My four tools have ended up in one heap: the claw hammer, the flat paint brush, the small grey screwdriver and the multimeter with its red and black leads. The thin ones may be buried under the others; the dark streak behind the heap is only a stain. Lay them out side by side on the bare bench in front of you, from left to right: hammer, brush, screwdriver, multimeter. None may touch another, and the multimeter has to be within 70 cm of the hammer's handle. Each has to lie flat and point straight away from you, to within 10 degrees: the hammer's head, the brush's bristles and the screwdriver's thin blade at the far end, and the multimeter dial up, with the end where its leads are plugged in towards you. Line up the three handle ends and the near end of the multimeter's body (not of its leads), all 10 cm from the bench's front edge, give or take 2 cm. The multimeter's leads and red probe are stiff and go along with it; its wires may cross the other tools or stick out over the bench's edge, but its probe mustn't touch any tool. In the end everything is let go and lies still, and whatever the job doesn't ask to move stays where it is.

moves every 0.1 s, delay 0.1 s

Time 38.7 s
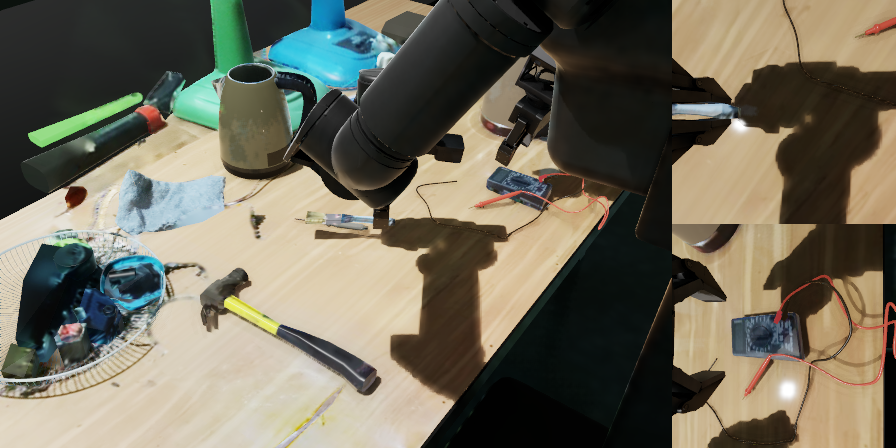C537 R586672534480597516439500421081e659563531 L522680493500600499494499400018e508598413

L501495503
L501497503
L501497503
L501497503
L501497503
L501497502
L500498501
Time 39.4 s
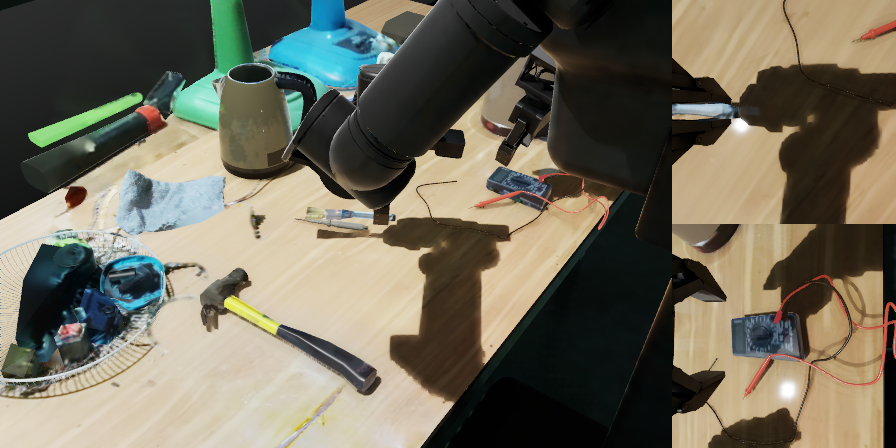C537 R586672534480597516439500421081e659563531 L522679493500600500494500400018e508598413

hold
hold
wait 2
R492500496500498499460 L501500494500502500490
R484500493500497499460 L503500488500504500490
R472499489500496500460 L505501480499506500490
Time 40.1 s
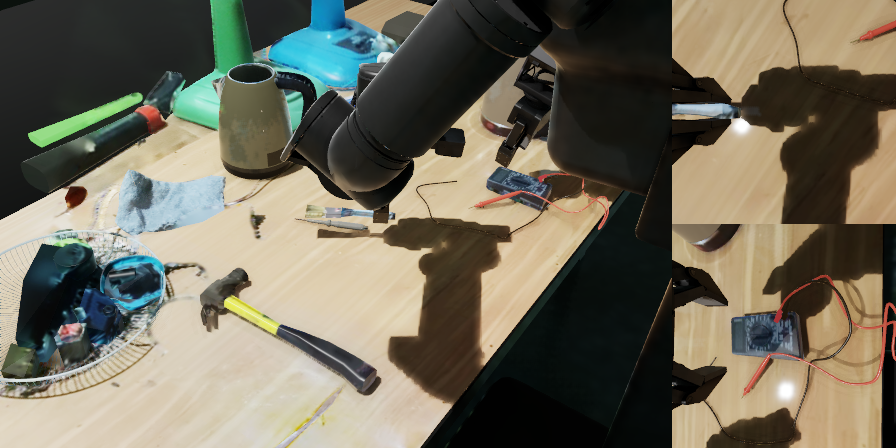C537 R583672532481597515440501420052e657567530 L522678492499600501492501400018e506598410

R467499488500495500478 L507501476499507500490
R463498488500495501490 L507501476500507500490
R463498489500495500500 L508501475500507500490
R464499487500494500500 L508501473500508500490
R462499486500494500500 L508501472500508500490
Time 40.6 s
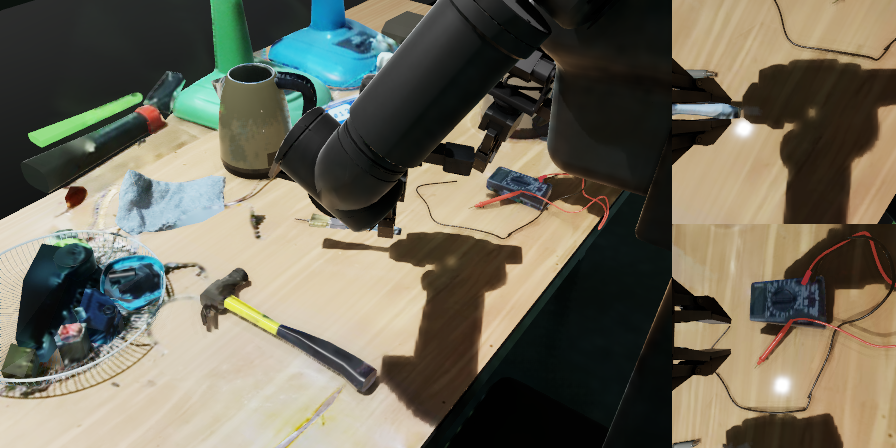C537 R567672525480597513448501414031e648579527 L524678480499600501480500402018e503598401

R474499491500496500500 L506501480500506500490
R473498491499496500500 L507500480500506500490
R471500489500495499500 L508500476500508500490
R462499486499494500500 L509501470500509500490
R474499491500496500500 L507501479500506499490
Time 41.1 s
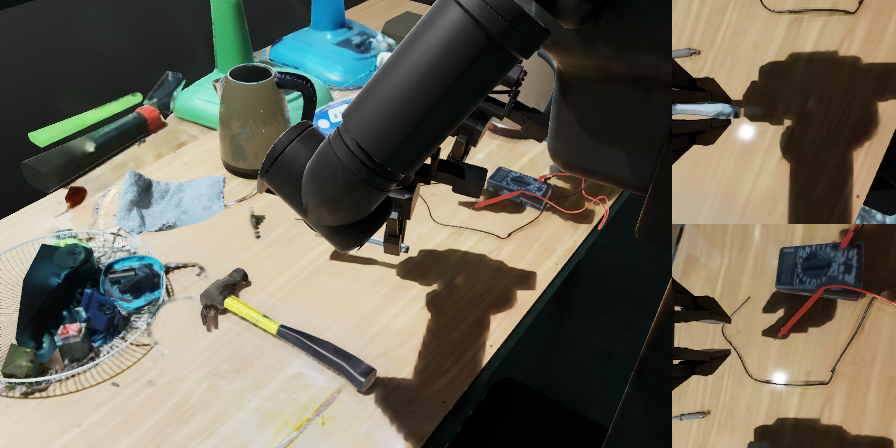C537 R553672519481598511456501410031e635589525 L526677468498600501468500405018e500596392

R474498492500496501500 L507501479500506499490
R471500488500495500500 L508500476500507500490
R464499486500494500500 L509501470499509500490
R474499490500496500500 L508500479500506500490
R474498491500496500500 L506501480500506500490
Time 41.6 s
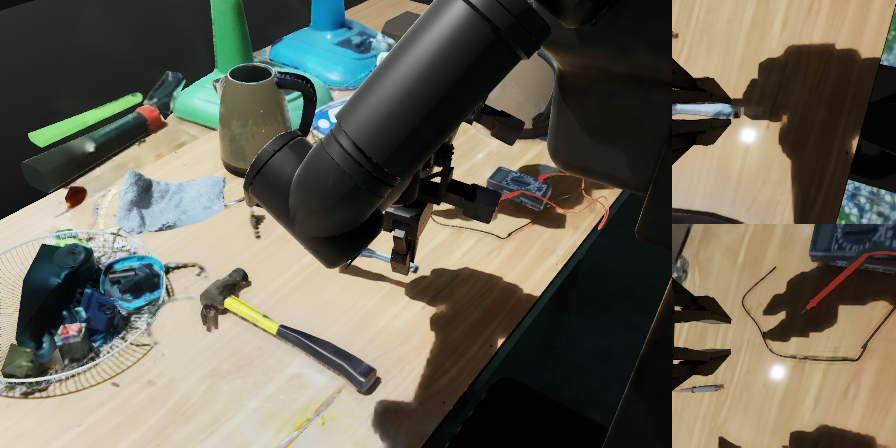C537 R539671513479597509463501407031e621594523 L529677457497600501457500409018e497594383

R471499488500495499500 L507502477500507499490
R464498486500494500500 L507503472500508500490
R475499491500496500500 L506502480500505500490
R475499491500496499500 L507505483499505499490
R470500488500495499500 L506508484500505499490
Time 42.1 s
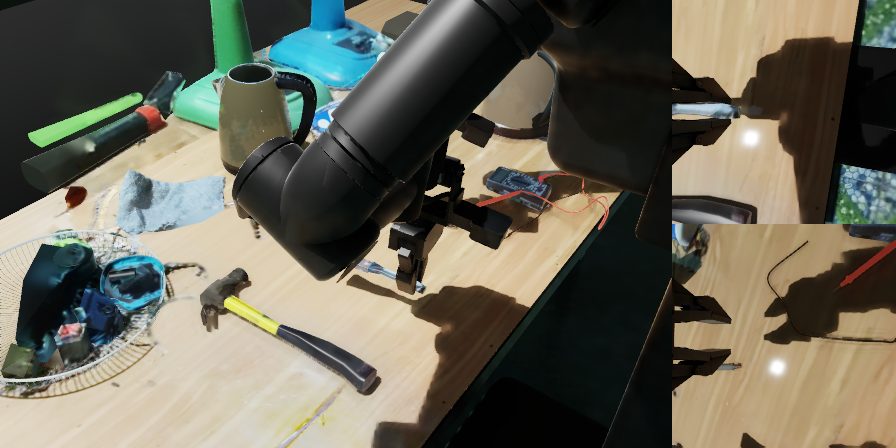C537 R526671508480598507470501405031e606596521 L531678448498600502448500414018e496592376

R465498486500494500500 L506509482500505500490
R476499491500495500500 L506507486499504500490
R480502493500496500500 L505508490499503499490
R483506494500497500500 L503510492
R484505493500497500500 L501512491499501500490
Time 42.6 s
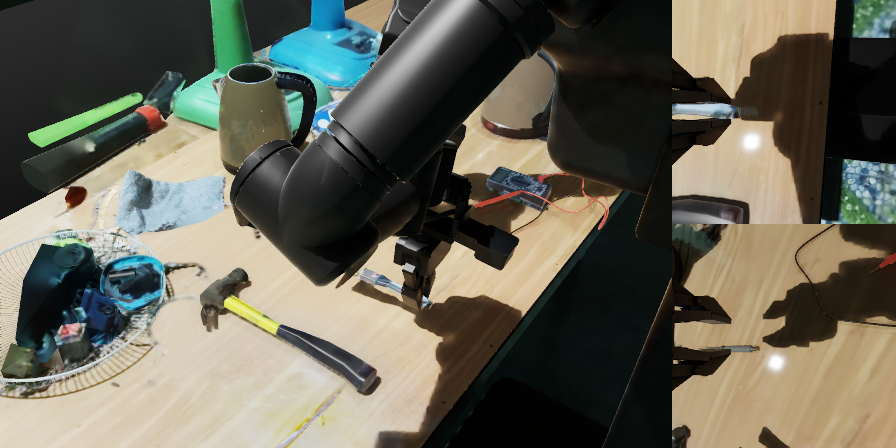C537 R513671503479598505478500402031e594595518 L533681443498600503443501418018e496591374

R488505495 L501511491499502501490
R489504496500498499500 L500509493
R492503497e489494502 L501508494
R494503499 L500509495
R497506501 L501510496
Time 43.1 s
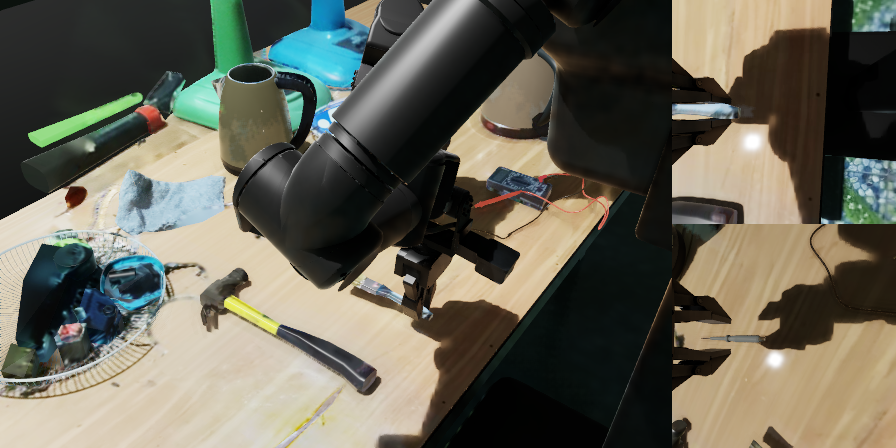C537 R509673501480598504480500402031e588594517 L533685441497600503442501419018e496591373

R498508500 L500510497
R497507498 L500510497
R498505499 L500508497
R499502500 L501506497
L500504497
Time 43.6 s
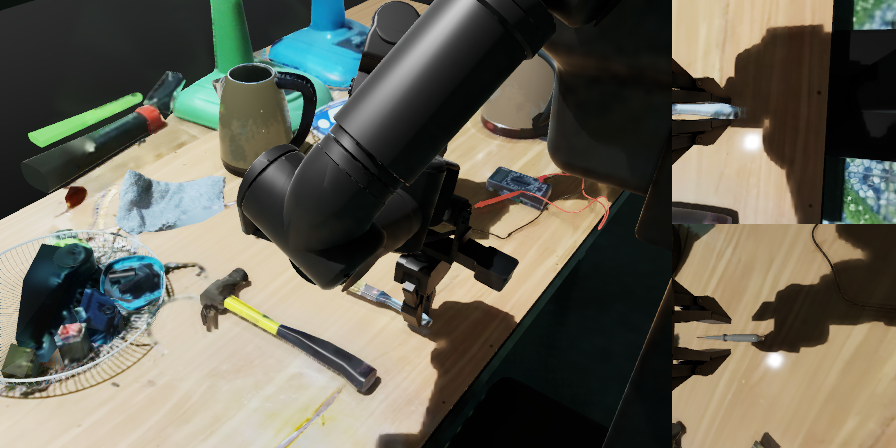C537 R508676500480598505480501402031e586593517 L533687441497600503442501418018e497592374

L500503497
L500503497
L500503497
L500502498
hold
hold
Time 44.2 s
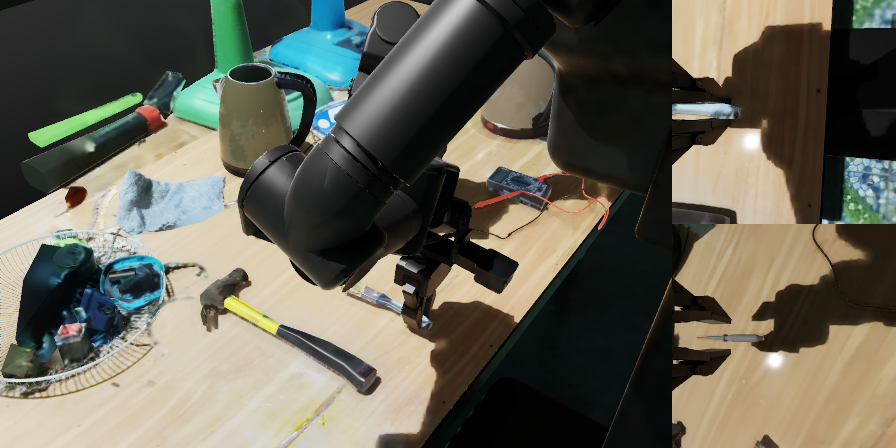C537 R508676500480598505480501402031e586593516 L533688440497600502442500419018e497592374

hold
R498506500 L500500500500500500522
R496511500 L500500500500500500522
R494521500500500501500 L500494500500500500518
R493529500 L500488500500500500506
R497526500 L499474499
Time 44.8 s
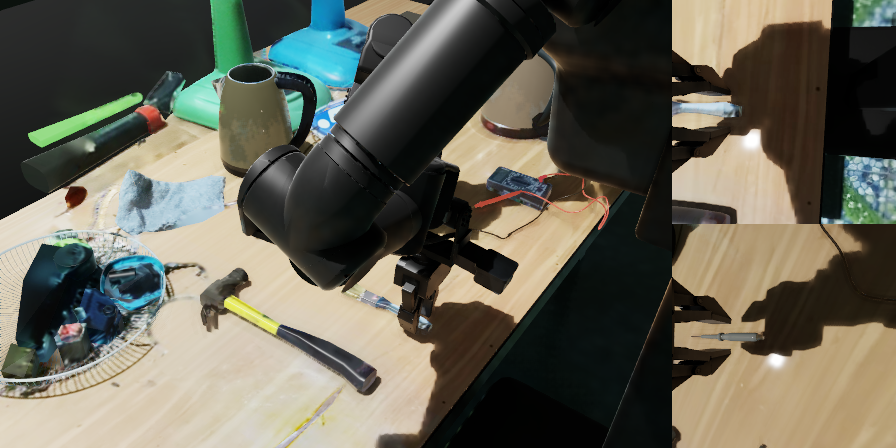C537 R505684501479598504480500402031e583593515 L533687439497600501442499419037e496591373

R498518501 L496464500
R498508502 L496475502
R500502501 L490479498
Re498496505 L485476492
Re497495506 L485478494
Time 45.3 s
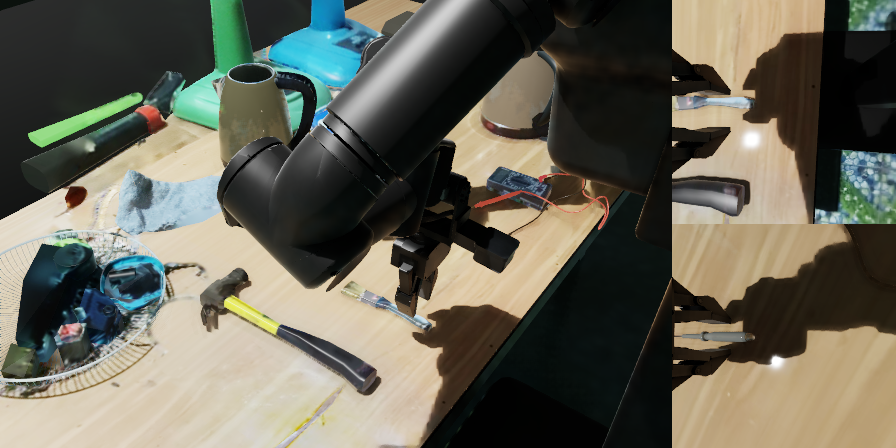C537 R505688500479598503480499402031e580593513 L529675436497600501442499419038e493586368

R500500504 L488482495
R501501502 L489484494
L488486495
R501501498 L491488497
L493490498
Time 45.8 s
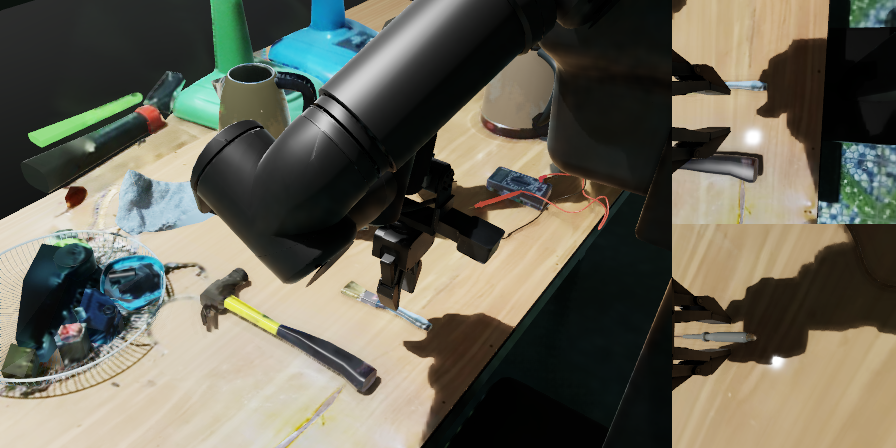C537 R505689500479598504481500402031e580592514 L523669433497600501442499418038e489580363

L495492500
L496492500
L496492500
L496492499
L496492499
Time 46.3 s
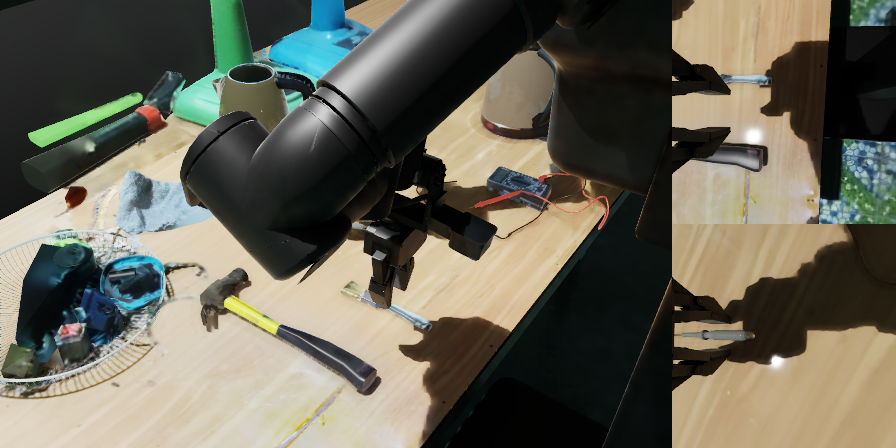C537 R505689500479598504481500402031e580592514 L520666431497600501442499418038e488577361

Re498496505 L498494501
Re498496505 L500496502
R500500503 L501496502
L501497502
R501500498 L501497502
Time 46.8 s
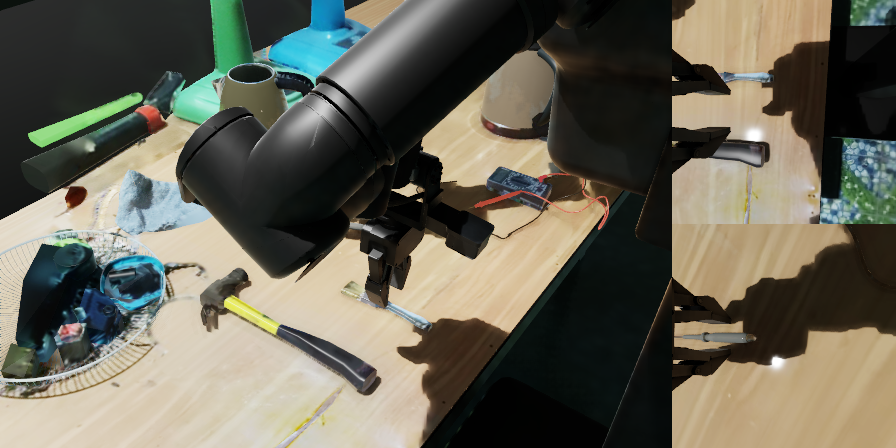C537 R504689501479598505481501402031e579591515 L519665431497600501442499418038e488576360

R501500498 L501497503
L501498502
hold
hold
hold
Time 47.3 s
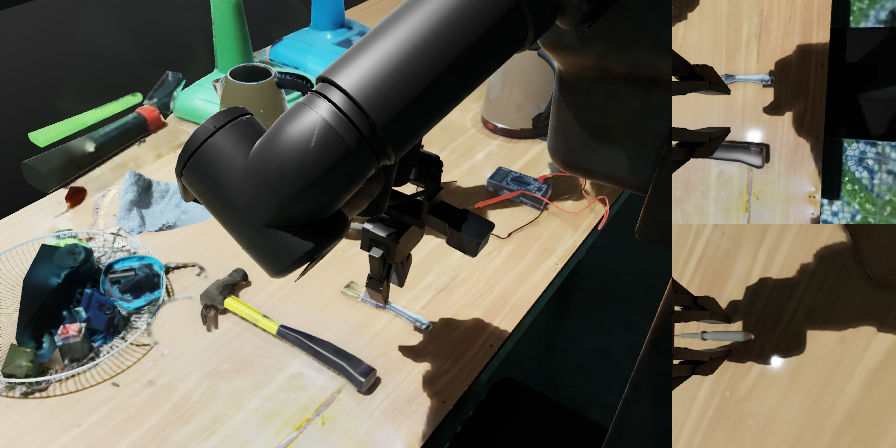C537 R505689501479598505480500402031e579591515 L520665431497600502442500419038e488576360

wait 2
R500500500499500500470
R500500500499500500470
R500500500500500500480
R500501500500500500489
R500501500500500500489
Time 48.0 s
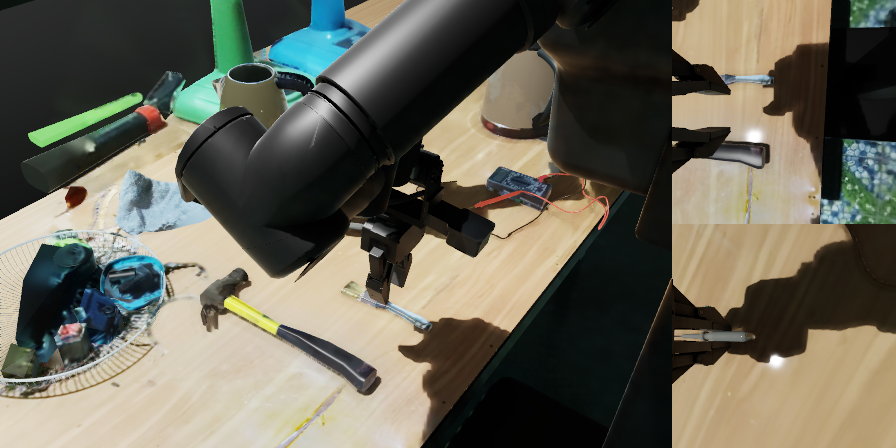C537 R505689501479598504480500402012e580590516 L520665431497600502442500419038e488576360

R500500500500500500489
R500495500
R500490500
R500480499
R500473500
R498477500
R499483500
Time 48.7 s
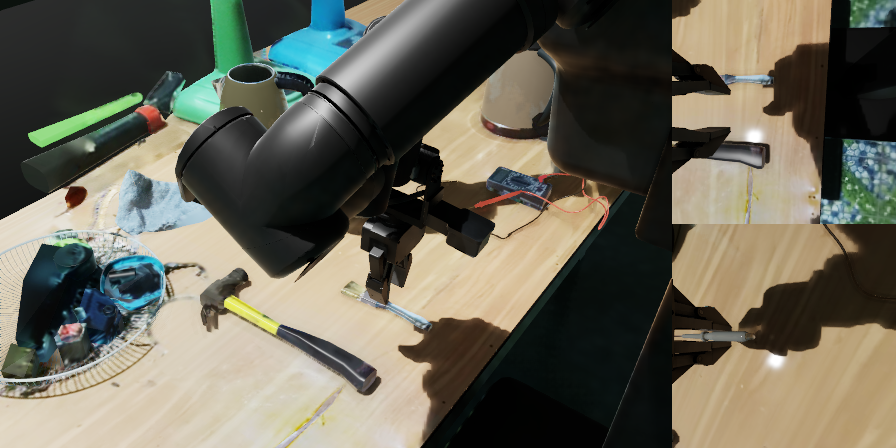C537 R505680501479598504480500402012e581590518 L520665431497600502442500419038e488576360

R499491500
R499497500
hold
hold
R508499496500502500490
R515499492500504500490
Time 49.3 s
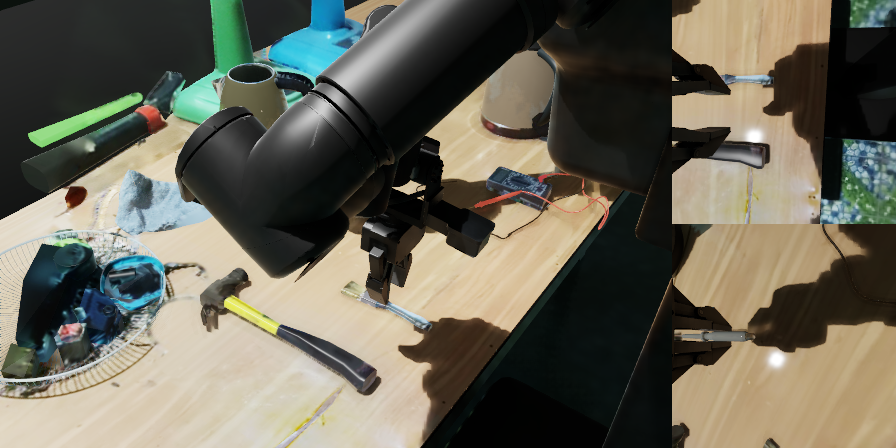C537 R505677501479598505479501402012e585591519 L520665431497600502442500419038e488576360

R526501486499506499490
R531501483499508499490
R533501482499508500490
R534501481499508500490
R535500481499508500490
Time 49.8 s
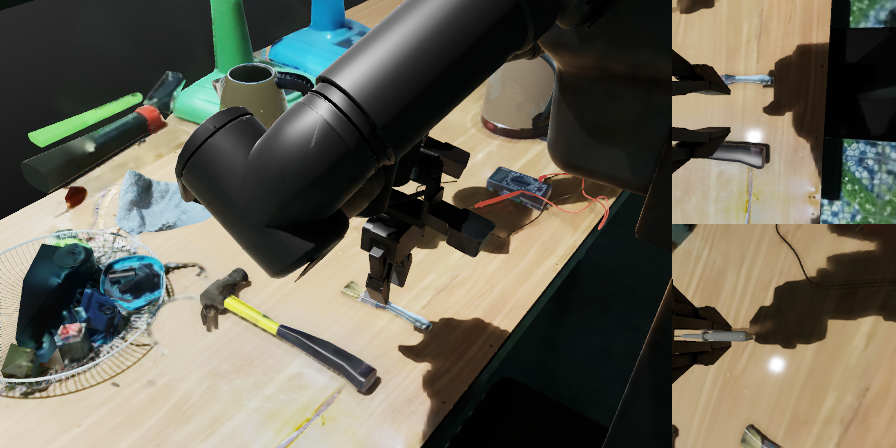C537 R520677494481598508466501406012e598596518 L520665431497600502442500419038e488576360

R535500480498508499490
R525501486499506499490
R524500486499506500490
R529499485500508500490
R536501481500508500490
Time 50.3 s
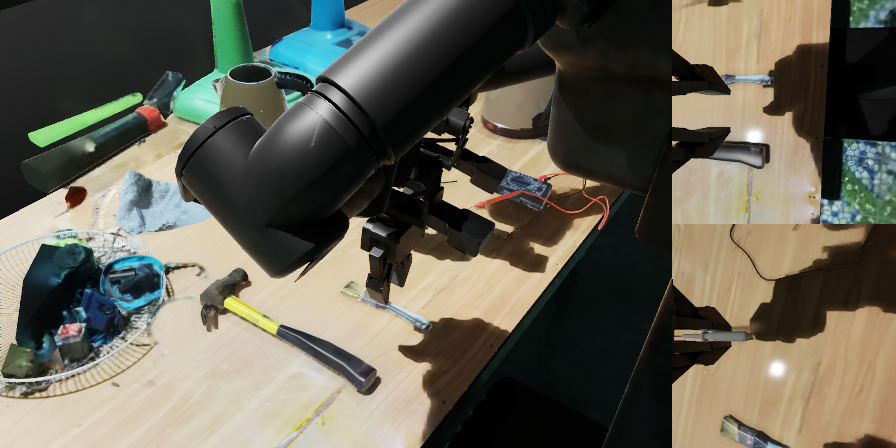C537 R534677487482598510454501411012e613599515 L520665431497600502442500419038e488576360

R526501485499505500490
R526501486499505499490
R529501486500508500490
R533503482499508500490
R523502487499505499490
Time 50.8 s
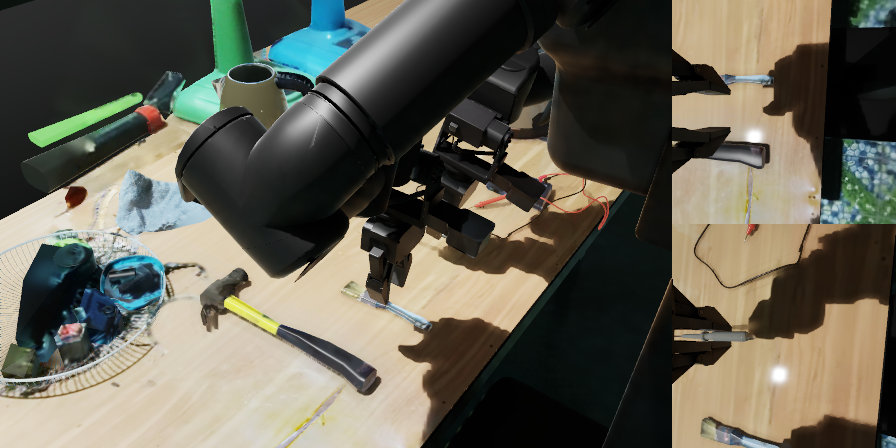C537 R548677480483598512443500418012e625600511 L520665431497600502442500419038e488576360

R515508491500503499490
R511513494500503500490
R513515492
R511513494500502500490
R508510496
